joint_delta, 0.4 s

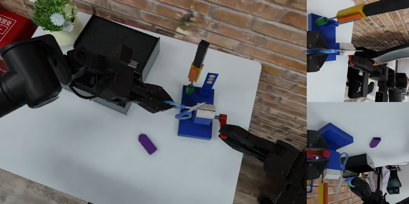R joints -15 -43 17 -82 40 -67 25, 419 -95 97, 24 91 -34, 21 30 93, 20. L joints -26 59 -30 -121 40 37 -44, 418 77 147, 19 -81 -55, -97 -23 1, 9. Camera 174 15 771, 35 14 -93, 38 -93 0

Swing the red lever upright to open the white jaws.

R538441580402106772716498 L500500500500500500500491
